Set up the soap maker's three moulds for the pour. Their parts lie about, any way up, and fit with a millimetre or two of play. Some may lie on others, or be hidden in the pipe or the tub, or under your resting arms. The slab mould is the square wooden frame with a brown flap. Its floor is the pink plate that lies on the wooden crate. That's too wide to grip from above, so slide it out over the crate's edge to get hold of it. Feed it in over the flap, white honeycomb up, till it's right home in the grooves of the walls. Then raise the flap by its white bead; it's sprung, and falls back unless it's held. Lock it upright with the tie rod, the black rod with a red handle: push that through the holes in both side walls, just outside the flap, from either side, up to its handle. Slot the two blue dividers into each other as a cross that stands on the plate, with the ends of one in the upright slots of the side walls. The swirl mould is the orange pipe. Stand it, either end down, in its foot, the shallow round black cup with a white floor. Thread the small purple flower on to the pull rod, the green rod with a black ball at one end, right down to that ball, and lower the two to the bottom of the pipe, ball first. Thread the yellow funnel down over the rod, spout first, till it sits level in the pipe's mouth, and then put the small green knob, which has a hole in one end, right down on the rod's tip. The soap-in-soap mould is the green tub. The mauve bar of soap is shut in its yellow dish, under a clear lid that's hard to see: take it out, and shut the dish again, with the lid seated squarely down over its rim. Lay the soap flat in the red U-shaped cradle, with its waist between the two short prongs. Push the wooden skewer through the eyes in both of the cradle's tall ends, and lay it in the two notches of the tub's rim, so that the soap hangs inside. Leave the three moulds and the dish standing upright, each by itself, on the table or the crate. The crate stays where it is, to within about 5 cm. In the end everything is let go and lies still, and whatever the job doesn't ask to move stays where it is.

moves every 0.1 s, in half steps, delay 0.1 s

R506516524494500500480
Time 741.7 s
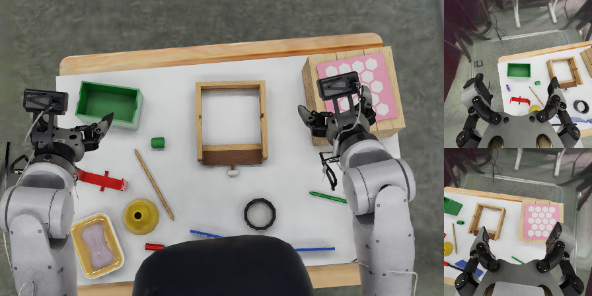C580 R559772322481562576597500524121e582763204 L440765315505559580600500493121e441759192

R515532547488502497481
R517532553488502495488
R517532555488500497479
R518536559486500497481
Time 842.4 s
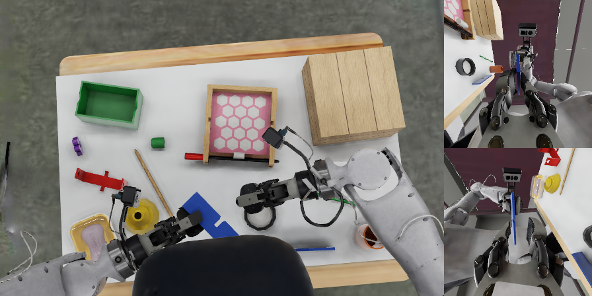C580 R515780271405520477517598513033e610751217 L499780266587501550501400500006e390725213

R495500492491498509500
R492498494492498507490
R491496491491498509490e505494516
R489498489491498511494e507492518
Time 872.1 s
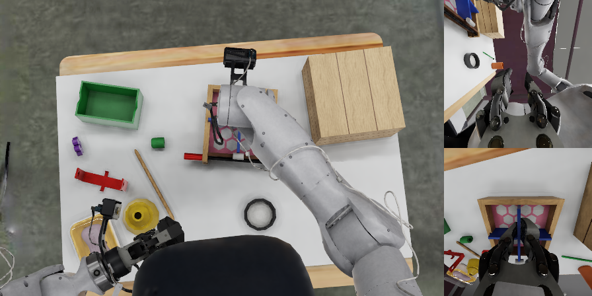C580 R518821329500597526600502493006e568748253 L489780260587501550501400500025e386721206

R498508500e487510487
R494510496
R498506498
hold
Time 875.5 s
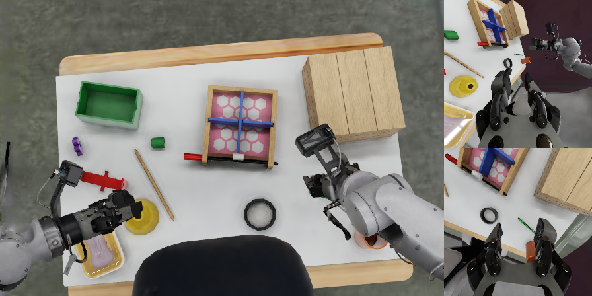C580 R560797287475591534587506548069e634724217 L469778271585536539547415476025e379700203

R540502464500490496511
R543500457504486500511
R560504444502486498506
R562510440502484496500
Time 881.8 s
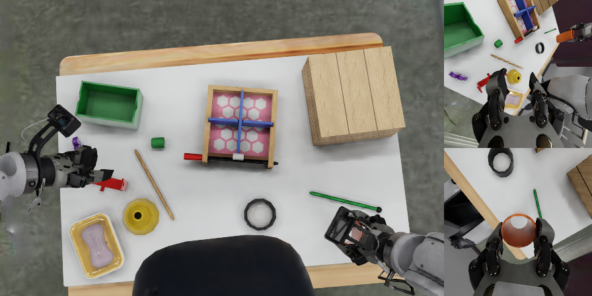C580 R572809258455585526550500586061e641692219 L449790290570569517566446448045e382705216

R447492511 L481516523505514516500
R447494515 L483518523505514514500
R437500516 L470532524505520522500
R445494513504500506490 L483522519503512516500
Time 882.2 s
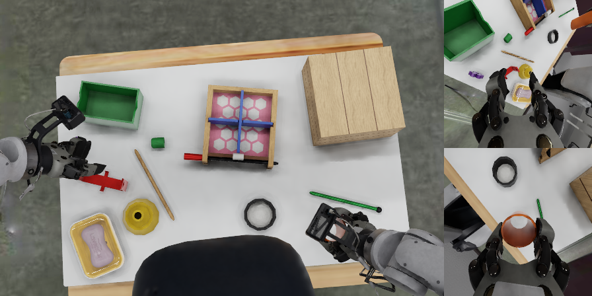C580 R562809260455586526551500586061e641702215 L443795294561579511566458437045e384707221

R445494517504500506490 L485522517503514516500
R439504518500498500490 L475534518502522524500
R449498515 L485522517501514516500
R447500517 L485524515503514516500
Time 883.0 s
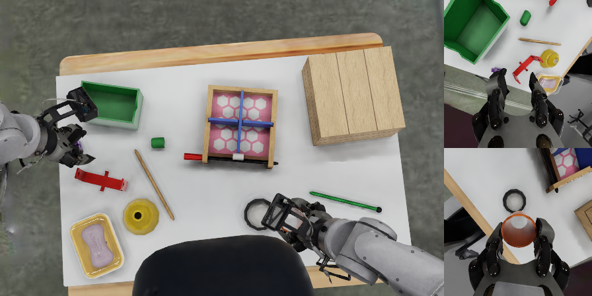C580 R542811265454585525549500587061e632728209 L434806301539592503558478421045e390711232

R449502517e460556499 L492526507501514514500
R449502515500498500490e458552501 L489524509501514514505
R449508517 L479534513503520520505
R449500515500498502490 L489528509501516516500
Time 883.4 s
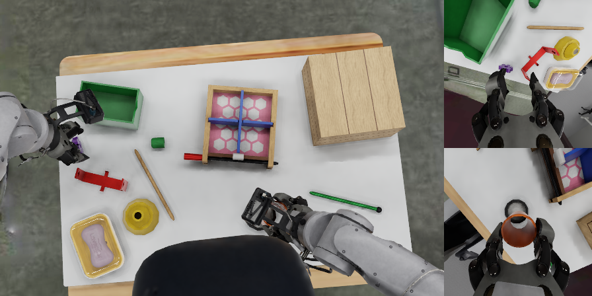C580 R533813268456586524548500588061e625739210 L430812303525597501550487414047e394713237

R475498508 L489526509501514516509e518498525
R494498504 L483528509503516518508e520498527
L487526509503516516505
L494516506499508508500
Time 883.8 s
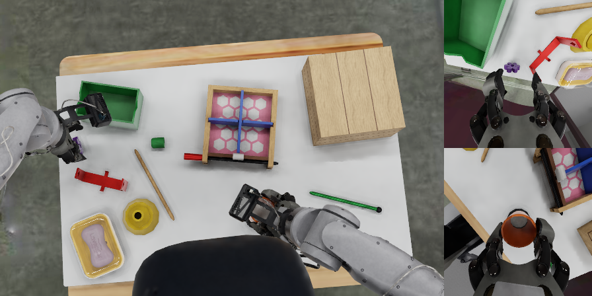C580 R528813269455586524548500588061e620743211 L427818305513599500541495409056e398713241

L498514504500506506508
L494514506501508508508
L494516504501508508505
L496514504499506508500
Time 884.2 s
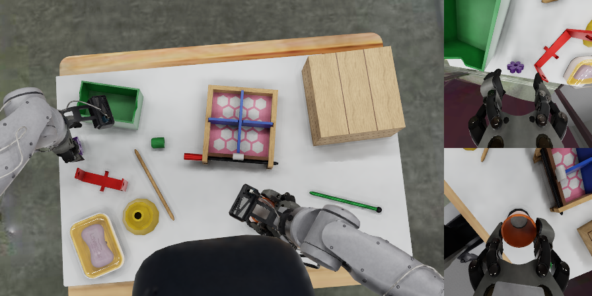C580 R528813269455586524548500588061e620743211 L425820306507600500536498407064e400714244

L496514502499506508500
L496512502499508508500
L494512502500508506500e511494513
L498508502e507492512
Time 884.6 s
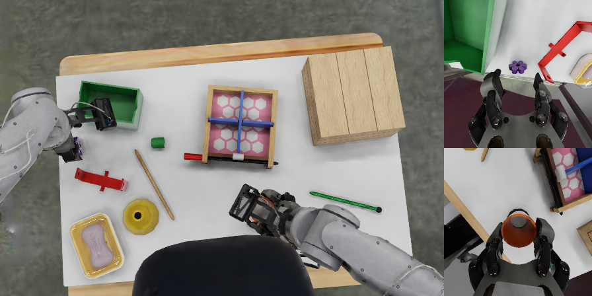C580 R528813269455586524548500588061e620743211 L424823307501600500531500405064e402715245

L498502502
hold
hold
hold
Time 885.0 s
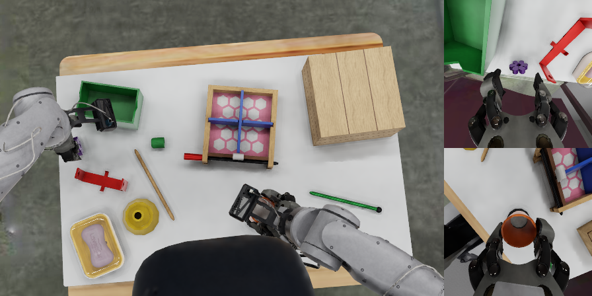C580 R528813269455586524548500588061e620744212 L424823307500600500530500405064e403714246

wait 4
R500504498500500496490
R502506494499502492490
R500506496
R498508500
R502510500
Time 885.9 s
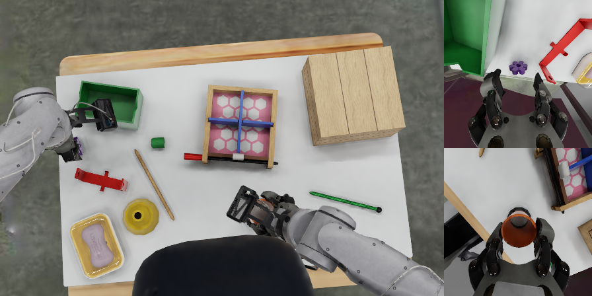C580 R528814268458588524548499588061e619744212 L424823307501600500530500405064e403714247

R500510500
R500510498
R500510498
R500514498
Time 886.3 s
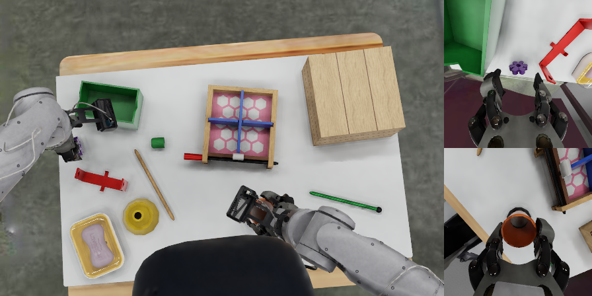C580 R528815268458588524548499588061e619745212 L424823307501600500530500405064e403714247

R500516498
R502514496
R502514496
R500516496
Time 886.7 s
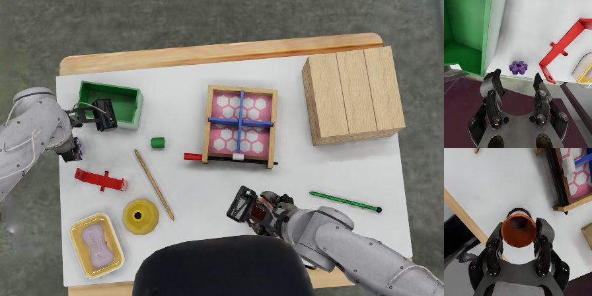C580 R528817268458588524548499588061e618745211 L424823307501600500530500405064e403714247

R500512496
R500510496
R500510496
R502508496
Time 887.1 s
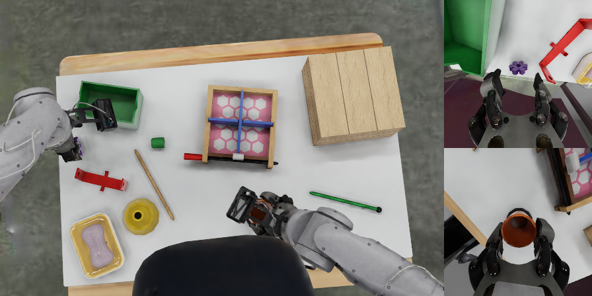C580 R528819268458588524548499588061e618746211 L424823307501600500530500405064e403714247

R502504496
R502504496
R502504496
R502504498
R502504498
R500500500
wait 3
R500500500500500500521
R500500500500500500521
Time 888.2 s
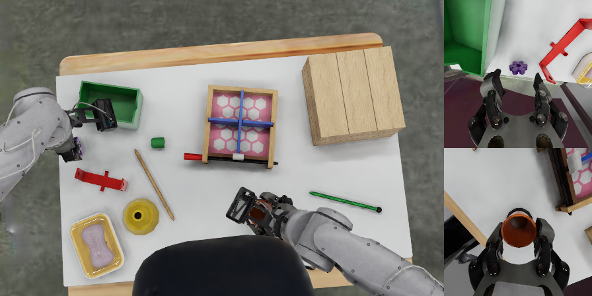C580 R528819268458588524548499588065e618746211 L424823307501600500530500405064e403714247

R500500500500500500516
hold
hold
hold
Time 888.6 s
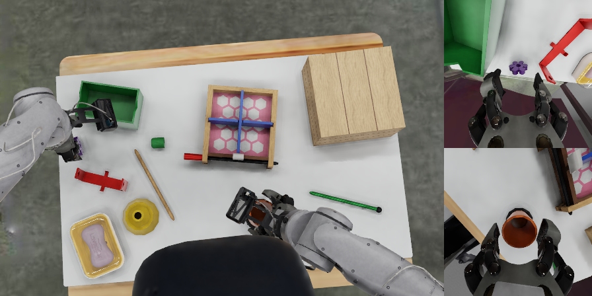C580 R528819268458588524548499588081e619745211 L424823307501600500530500405064e403714247

hold
R512460495
R525420490
R552420505504500500488
R573440519502502498488
R583468523501500492493
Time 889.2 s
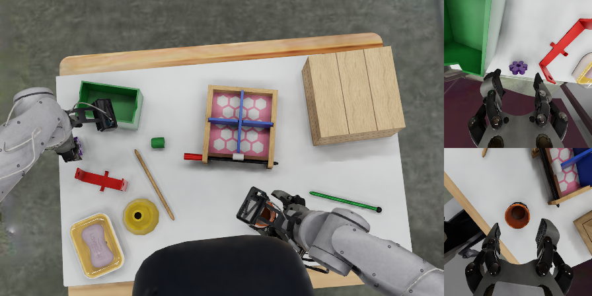C580 R535807267458587523549500587074e625737211 L424823307501600500530500405064e403714247

R577482523501498492500
R569490518501498492500
R571502515499496488486
R574514509495494486486
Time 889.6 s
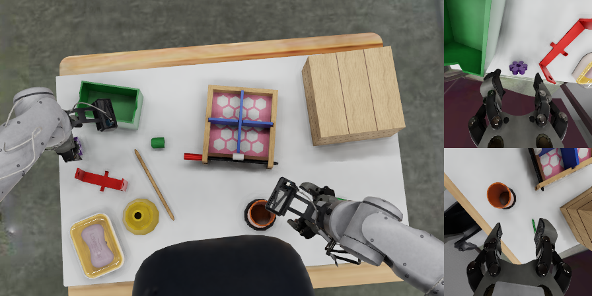C580 R549803271462590522547498588067e633726212 L424823307501600500530500405064e403714247

R569518510495494486491
R569518512495494486476
R571518513495494484477
R569518514497494484486
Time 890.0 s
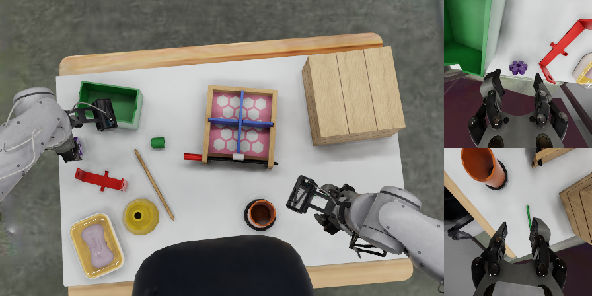C580 R563807272470594516542498591042e636720214 L424823307501600500530500405064e403714247

R565520512495494484500
R569526510495494484500
R564526508495494484500
R558534504493492482500e492520498
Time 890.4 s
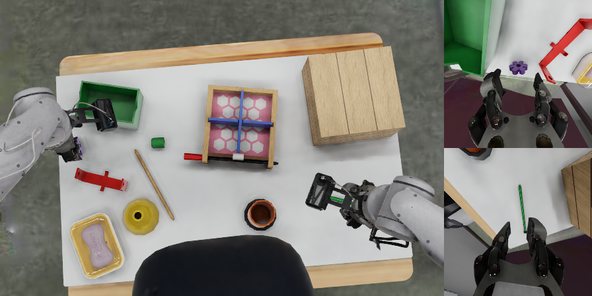C580 R576812273480597511537497593033e637718215 L424823307501600500530500405064e403714247

R550538501493490484500
R540534501493492488500
R528522502495496490500
R518520501497496492488
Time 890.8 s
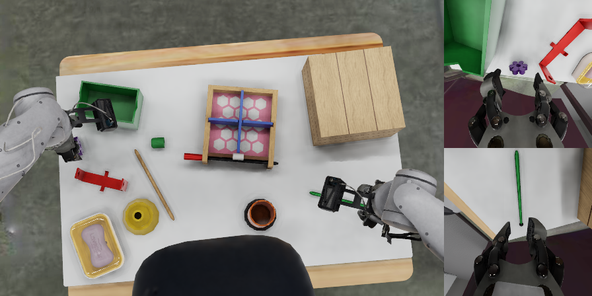C580 R587820273492600504531499595033e635722215 L424823307501600500530500405064e403714247

R516522499499494492488
R516522499499496492493
R512516499496498494500
R508512501496498496500
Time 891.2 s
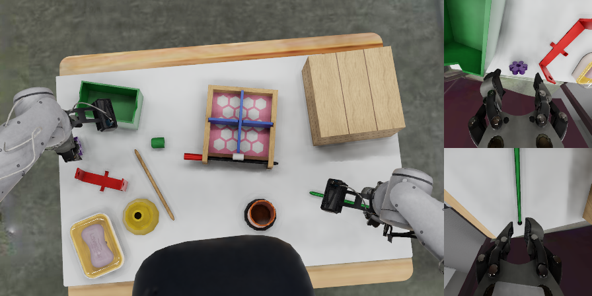C580 R590823272497600502528499596022e634725215 L424823307501600500530500405064e403714247

R506510502498498496500
R508510501500498496500
R508510501498496496500
R506510498
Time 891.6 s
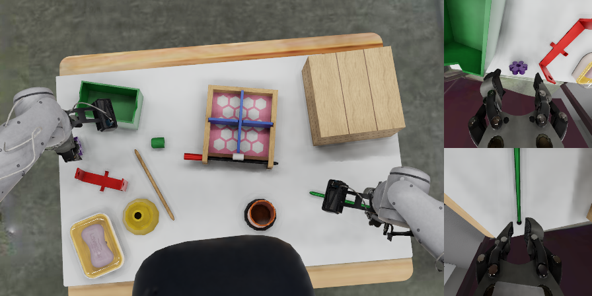C580 R592826272500600500526499597022e633727216 L424823307501600500530500405064e403714247

R504506502
hold
hold
hold
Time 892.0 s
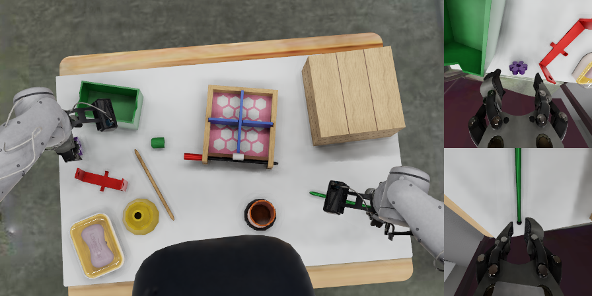C580 R593827272501600500525500597022e632728216 L424823307501600500530500405064e403715247

hold
R498512502 L500514500
R498520502 L502526500
R496520500 L500530496
R496516500 L500524496
R498512500 L498518496
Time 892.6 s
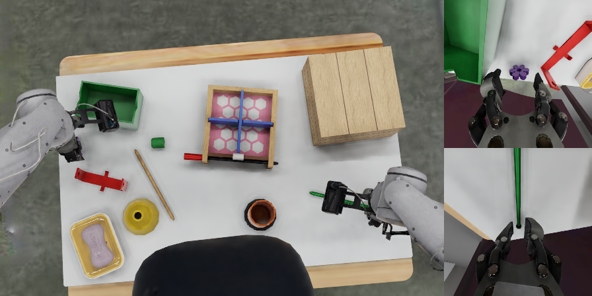C580 R592830272501600500525500597022e631730216 L424828308501600501530500405064e405717247

R498508500 L500512496
R500508502 L498510498
R500510500 L500512498
R500512500 L498516496
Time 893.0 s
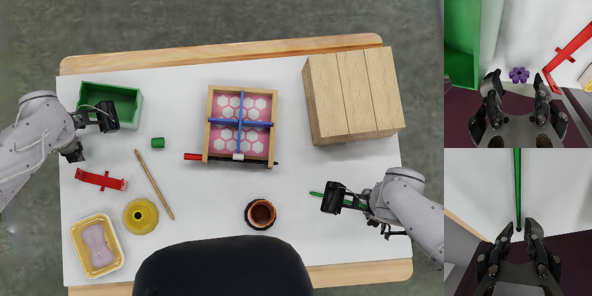C580 R592832272501600500525500597022e630731216 L424830308501600501530500405064e407718248

R500512500 L498516496
R498508500 L498510498e505496508
R500502500500500498477 L500506498500498502468e504492506
R500500500500500498477 L498500500502500502468
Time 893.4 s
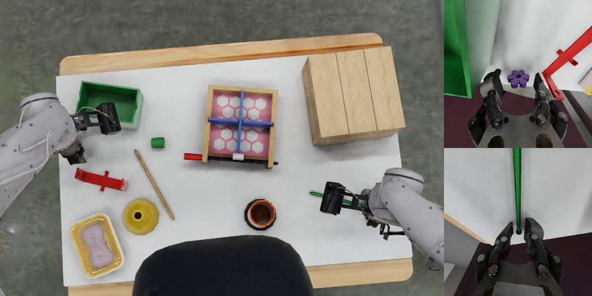C580 R592834272501600500525500597016e629732216 L424832307501600500531500405059e408718249

R500500500500500500490 L498500498500500500480
R500500500500500500492 L498500498500500500489
R500500500500500500492 L498500500500500500488
R500500500500500500492 L498500500500500500489
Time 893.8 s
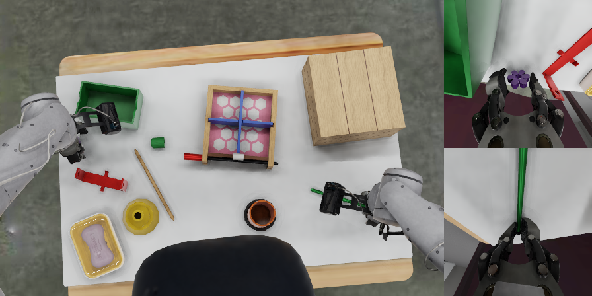C580 R592834272502600500525500597008e630732216 L424832307500600501531501405045e407717249

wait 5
R500474502 L500468500
R502448502 L500436502
R481432509502506506492 L513412511500496496490
R459430507501514510492 L529404512499490490490
R441448510501518516492 L551430513499484484490
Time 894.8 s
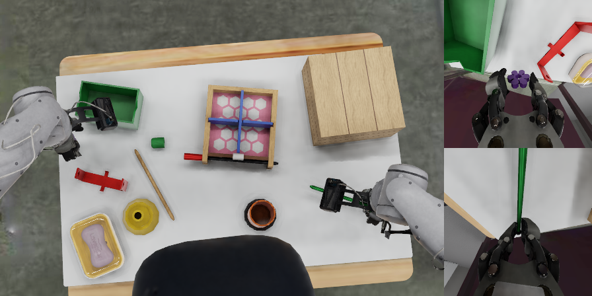C580 R589824273498600499529501596008e632728216 L425820307502600499534499406045e402712247

R435466512501520518492 L563460514497478480490
R453482509501516512492 L550484507497484484490
R449480511501516514492 L547484511497484486490e507494510
R439476512499520518492 L558482510495478482490e509494511
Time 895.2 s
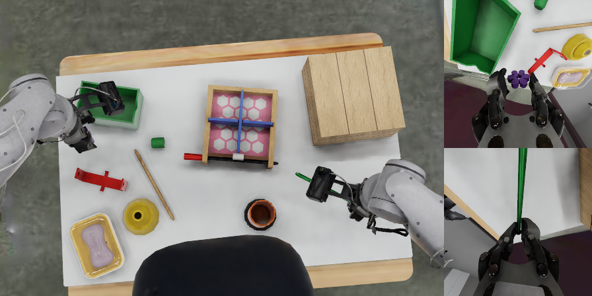C580 R578817274488599500541505591008e631729217 L436811309515599498545492411045e401709247

R449480511501516514492 L545484511497486486490
R449480511501516514492 L544484509497484486490
R437476510499520518492 L557478512495478482490
R449480507499516514492 L550484509497484486490
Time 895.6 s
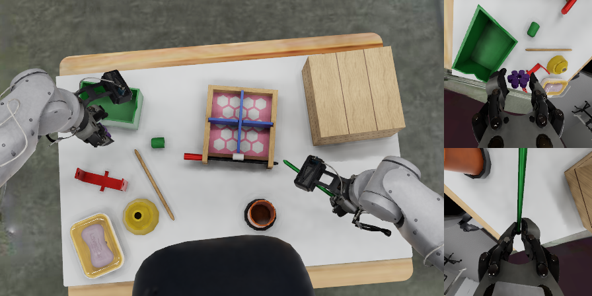C580 R567813276477597503552510585008e629732217 L446808311527596499556483419045e402709249

R449482509501516514492 L550484507497484484490
R437480512499520516492 L560480508495478480490
R447484507499514514492 L548484507497484484490
R447482509499516514492 L552484507497486484490
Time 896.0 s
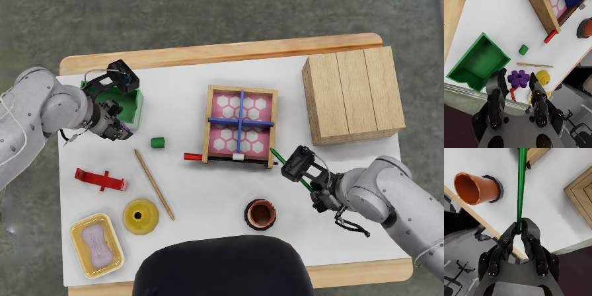C580 R555809278467594506562517577008e626737216 L457804314539592501565473429045e403710249

R437480512499522518492 L562480510495480482490
R443484506499514516492 L554482507497484484490
R446486505497514514492 L552482505497484484490
R435482508495522518492 L560480508495480480490
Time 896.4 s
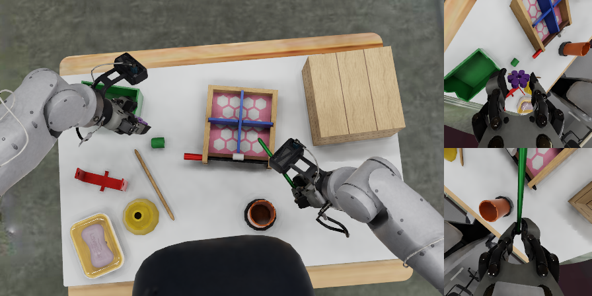C580 R546807280459591509568524569008e622741216 L466801316548588505570465438045e404711249

R443484508497516516492 L550484507497484484490
R443486508497516516492 L552484505497484484490
R433486510495520518492 L562478508495480480490
R443488506495516514492 L552482505495486484490
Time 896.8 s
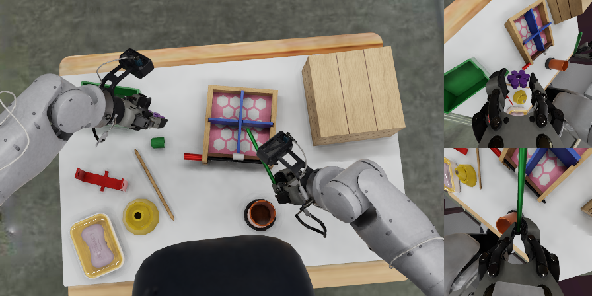C580 R534804282451586512574534558008e617746216 L476797318558581510573455449045e404713248

R443488506495516514492 L552482505495484484490
R433488510493518518492 L560478510495478480490
R441490506495514516492 L554482503497486484490
R443492506495514514492 L550484503497486484490e506506502
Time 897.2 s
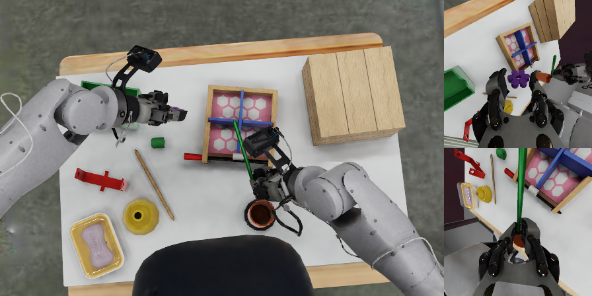C580 R522802283444581515576544547008e610752215 L486793320565574516573444460045e405716248

R443492506493516514492 L552482507497482482490e506506502
R444492502493516514492 L550484503495486486490
R466494502495508510492 L532492498497492492490
R472498500496506508492 L528490500499494492490
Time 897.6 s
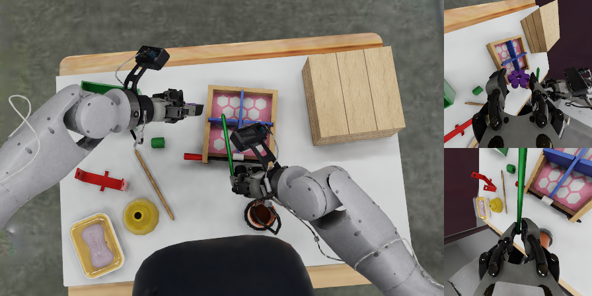C580 R512800285439577519577552538008e603756215 L494790322570567522571436470045e406717248

R474500502496508506492 L526490502499492492490
R472496502498508506492 L528490502499492492490
R476498500498506506492 L526492500499494492490
R482500499498504506492 L522492499498496494490
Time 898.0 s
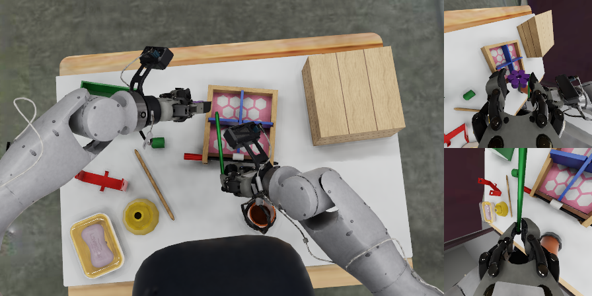C580 R507799286436574520576556532008e599758214 L499788323573564526569432475045e407719247

R484500499496504504492 L518494499498496494490
R486500499496504504492 L518492499498496494490
R484498501498504504492 L516494499498496496490
R486498501498506504492 L518492499498496496490
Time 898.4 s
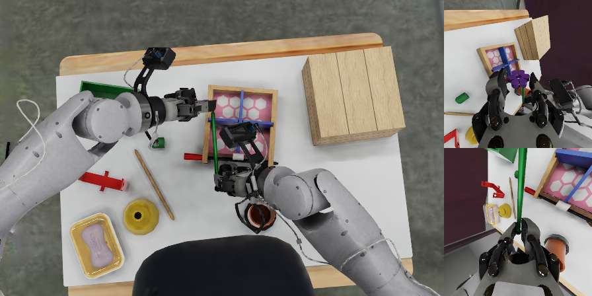C580 R504799286435573520575559529008e597759214 L501788323573562528568430477045e408720247

R490500499 L514494499
R496502498 L510496497
L506498498
L506498498
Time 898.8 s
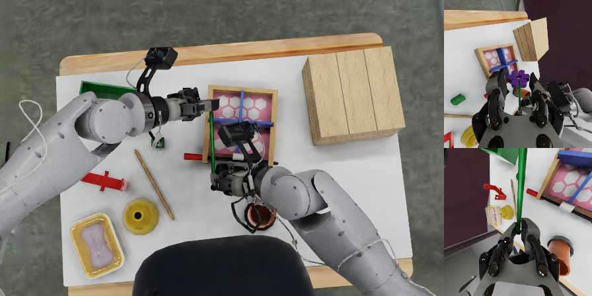C580 R503799286434572521575560527008e595759213 L502787323574561529567429479045e408721247

L506498498
L506498498
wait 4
L502504500498502500490
L506508500496504500490
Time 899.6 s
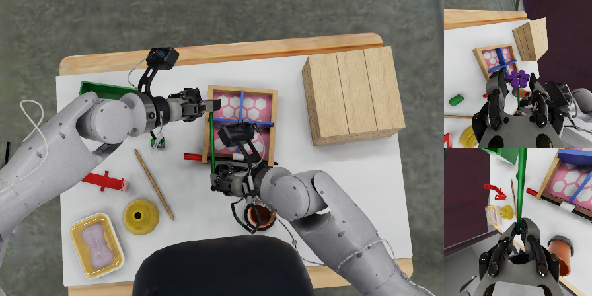C580 R503799286434572521575560527008e595759213 L503787323574561528567429479045e409721248

L504512502496506502490
L504510502498504502490
L500510498
L497510492
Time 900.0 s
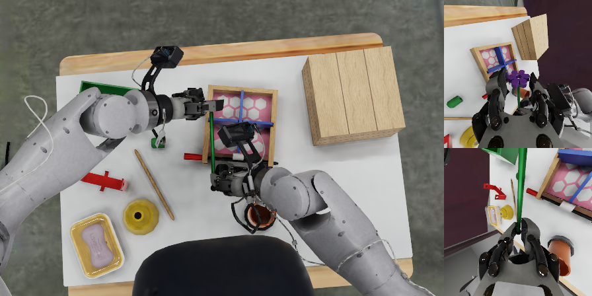C580 R503799286434572521575560527008e595759213 L505788323575562525566428478045e411721249

L497510488
L497508486
L497508486
L495508486
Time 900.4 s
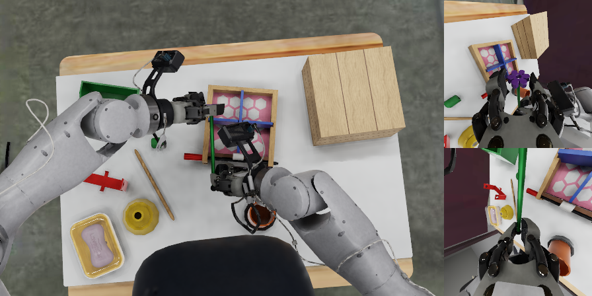C580 R503799286434572521575560527008e595759213 L505789320575561525566428478045e410722248

L495506490
L497506490
L497508486
L497506488
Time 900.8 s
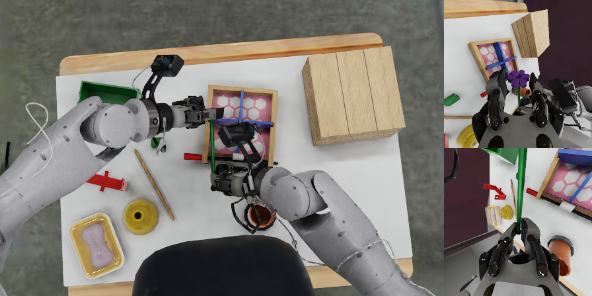C580 R503799286434572521575560527008e595759213 L505790319575562525566428478045e409722247

L499506488
L497506488
L497506488
L498506494
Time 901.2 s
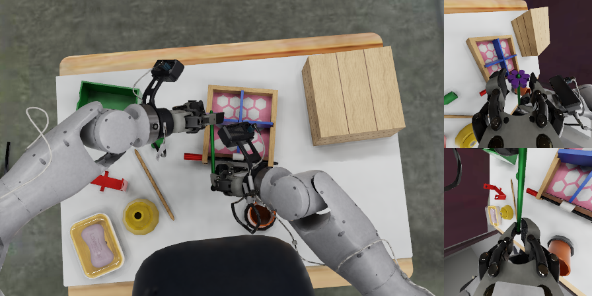C580 R503799286434572521575560527008e595759213 L505791317575562525566428478045e408722246

L498504498
L498504500
L498504500
L498504500
L498502500
hold
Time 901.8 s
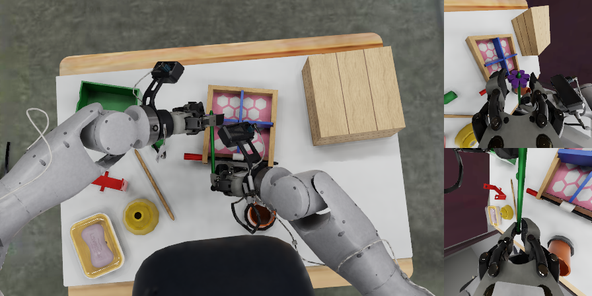C580 R503799286434572521575560527008e595759213 L505791316575562525566428478045e407722245

hold
L499506482
L500512464
L501516452
L501516452
L501514454
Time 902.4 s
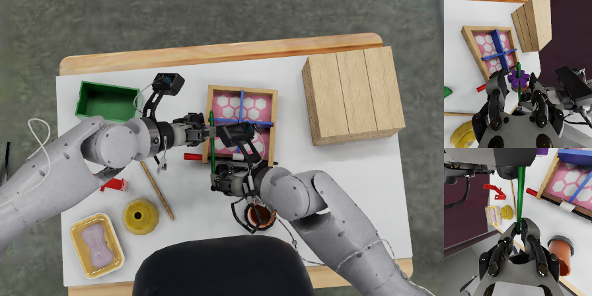C580 R503799286434572521575560527008e595759213 L505793310574562525567429478045e405723243

L501514454
L500508470498502500514
L501502488498502500514
L500498500500500500510
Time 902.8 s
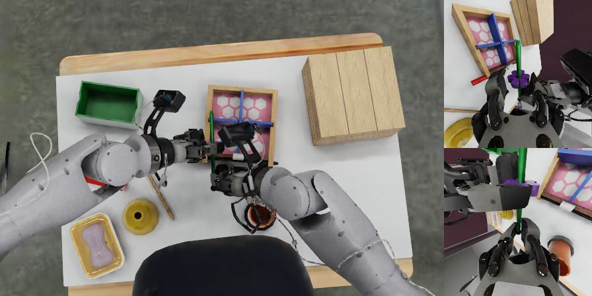C580 R503800286434572521575560527008e595759213 L505796303575562524567429478052e403724240

hold
hold
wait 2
L501490522
L502484538
